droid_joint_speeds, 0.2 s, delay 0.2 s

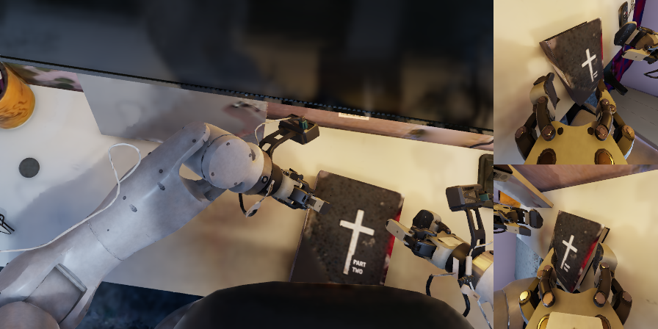R joints -116 3 72 -120 13 -7 -2, 307 -239 113, 52 60 -61, 21 -78 -59, 71. L joints 52 -74 -40 -89 16 12 -68, 336 -71 114, -11 -67 -73, -41 -64 65, 71. Camera 196 32 1031, 21 2 -98, 8 -100 0

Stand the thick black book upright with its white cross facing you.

[0.00, 0.01, -0.01, 0.01, 0.03, 0.04, 0.02, 0.42, -0.18, 0.00, 0.20, 0.19, -0.21, -0.03, 0.10, 0.42]
